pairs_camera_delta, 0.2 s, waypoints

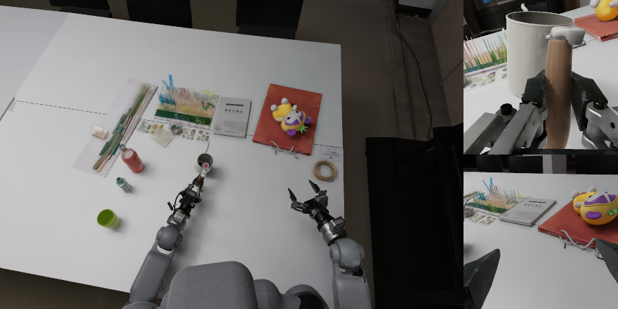R 261 118 1086, -36 -67 65, 93 -33 17, 88. L -135 99 1246, 37 -78 50, 90 44 2, 20. Camera 1238, -2 -46 -89

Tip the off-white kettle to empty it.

R: position x=+0 y=-1 z=-1 rotation rx=+0.2 ry=-0.3 rz=+0.4 | L: position x=+0 y=+12 z=-1 rotation rx=+4.0 ry=-5.9 rz=+6.3 grip=-15
